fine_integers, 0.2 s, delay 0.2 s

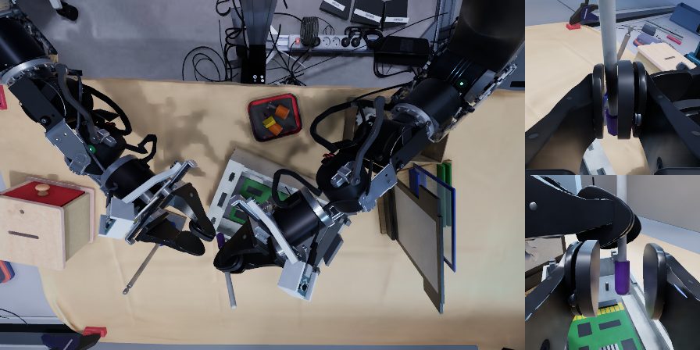R 356 -88 237, 64 74 19, 76 -65 -3, 27. L 385 -55 247, 61 -79 6, -75 -56 37, 7. Camera 148 1 553, 32 -1 -95, -1 100 -2
35582,-8824,23692,-15160,-6676,-18186,2701,38451,-5497,24712,16456,-4479,14517,656

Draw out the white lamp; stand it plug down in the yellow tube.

36517,-7636,28905,-19956,-9287,-14494,2782,38452,-5496,24712,16456,-4479,14517,64
